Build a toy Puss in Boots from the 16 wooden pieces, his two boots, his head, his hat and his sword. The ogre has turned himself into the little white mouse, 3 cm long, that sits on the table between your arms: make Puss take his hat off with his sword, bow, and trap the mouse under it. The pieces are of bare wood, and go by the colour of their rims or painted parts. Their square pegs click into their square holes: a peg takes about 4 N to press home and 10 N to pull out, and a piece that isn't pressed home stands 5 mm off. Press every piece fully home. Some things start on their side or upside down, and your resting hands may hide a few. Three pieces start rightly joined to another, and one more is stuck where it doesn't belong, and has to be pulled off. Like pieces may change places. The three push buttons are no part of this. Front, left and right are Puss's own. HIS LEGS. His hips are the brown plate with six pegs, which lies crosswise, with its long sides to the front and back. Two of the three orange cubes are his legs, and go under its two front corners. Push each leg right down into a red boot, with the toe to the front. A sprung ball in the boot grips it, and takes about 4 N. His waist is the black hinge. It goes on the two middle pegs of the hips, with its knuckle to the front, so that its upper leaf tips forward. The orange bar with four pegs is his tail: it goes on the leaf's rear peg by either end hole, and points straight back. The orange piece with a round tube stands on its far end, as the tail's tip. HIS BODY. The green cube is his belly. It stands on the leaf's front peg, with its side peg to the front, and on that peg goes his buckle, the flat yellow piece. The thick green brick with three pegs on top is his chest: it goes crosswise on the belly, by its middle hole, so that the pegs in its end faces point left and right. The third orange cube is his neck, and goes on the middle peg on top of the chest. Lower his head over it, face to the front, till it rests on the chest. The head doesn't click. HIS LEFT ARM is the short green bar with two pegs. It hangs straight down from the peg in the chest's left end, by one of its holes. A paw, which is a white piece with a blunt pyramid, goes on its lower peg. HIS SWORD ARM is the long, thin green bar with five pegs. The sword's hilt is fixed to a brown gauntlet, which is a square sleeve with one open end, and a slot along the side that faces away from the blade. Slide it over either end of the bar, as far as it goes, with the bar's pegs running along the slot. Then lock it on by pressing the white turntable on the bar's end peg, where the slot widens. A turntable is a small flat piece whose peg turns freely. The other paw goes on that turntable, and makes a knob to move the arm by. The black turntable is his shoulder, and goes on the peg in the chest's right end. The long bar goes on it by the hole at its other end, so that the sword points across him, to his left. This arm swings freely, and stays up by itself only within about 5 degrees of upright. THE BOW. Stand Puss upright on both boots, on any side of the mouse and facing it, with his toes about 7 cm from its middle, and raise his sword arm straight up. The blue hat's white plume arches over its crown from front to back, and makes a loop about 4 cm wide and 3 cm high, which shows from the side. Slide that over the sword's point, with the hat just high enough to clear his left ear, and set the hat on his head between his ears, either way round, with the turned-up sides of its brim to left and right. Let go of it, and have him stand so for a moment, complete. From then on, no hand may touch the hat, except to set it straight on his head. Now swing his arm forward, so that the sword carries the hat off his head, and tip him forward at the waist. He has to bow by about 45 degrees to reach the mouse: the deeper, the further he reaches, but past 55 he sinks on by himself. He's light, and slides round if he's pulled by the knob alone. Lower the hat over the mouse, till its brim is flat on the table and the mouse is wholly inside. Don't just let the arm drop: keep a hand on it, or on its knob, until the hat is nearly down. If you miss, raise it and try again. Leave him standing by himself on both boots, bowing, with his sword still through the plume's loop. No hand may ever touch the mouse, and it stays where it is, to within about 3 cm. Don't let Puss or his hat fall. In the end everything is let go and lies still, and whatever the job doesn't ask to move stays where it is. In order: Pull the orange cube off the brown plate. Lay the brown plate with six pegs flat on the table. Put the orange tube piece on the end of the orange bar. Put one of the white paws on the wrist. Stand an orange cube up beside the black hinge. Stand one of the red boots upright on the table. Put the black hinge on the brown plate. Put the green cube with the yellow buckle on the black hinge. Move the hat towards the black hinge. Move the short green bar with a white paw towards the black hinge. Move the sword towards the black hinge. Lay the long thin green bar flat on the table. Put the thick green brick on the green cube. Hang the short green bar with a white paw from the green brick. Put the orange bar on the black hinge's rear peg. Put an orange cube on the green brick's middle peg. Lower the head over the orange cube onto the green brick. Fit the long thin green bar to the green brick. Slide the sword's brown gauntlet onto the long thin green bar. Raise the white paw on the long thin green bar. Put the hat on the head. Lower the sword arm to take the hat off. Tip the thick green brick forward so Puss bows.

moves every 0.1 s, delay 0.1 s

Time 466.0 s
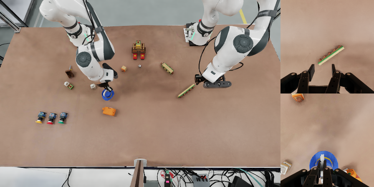C571 R441708329505600500574497433009e402579425 L590685330499600500400499499046e619565433

R501503497
R501503496
R501503496
R501503496
R501502496
R502501496
R502500496
R502500496
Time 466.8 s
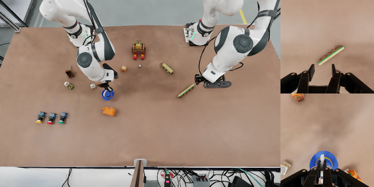C571 R441708329504600500574497433009e402579424 L590685330499600500400499499046e619565433

R501499497
hold
hold
hold
